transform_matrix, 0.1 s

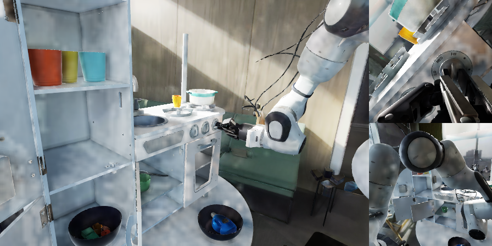R 655 -280 401, 99 11 -1, 7 -66 -75, 18. Camera 46 472 672, 72 -64 -27, -66 -75 4
matrix: 0.090 0.071 0.993 0.655 -0.741 -0.662 0.114 -0.280 0.666 -0.746 -0.007 0.401; gripper: 0.018

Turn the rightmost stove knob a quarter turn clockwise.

matrix: 0.089 0.069 0.994 0.654 -0.742 -0.661 0.113 -0.281 0.665 -0.747 -0.008 0.399; gripper: 0.035
